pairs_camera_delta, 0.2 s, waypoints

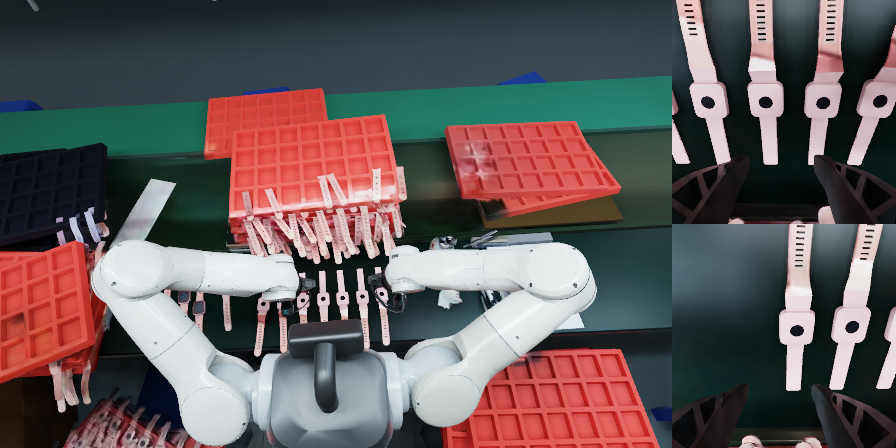R 162 166 1127, 0 26 96, -100 6 -1, 46. L -126 187 1122, 0 26 97, -100 7 -2, 46. Camera 1165, -2 -52 -86

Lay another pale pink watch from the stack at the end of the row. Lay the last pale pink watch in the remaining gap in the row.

done
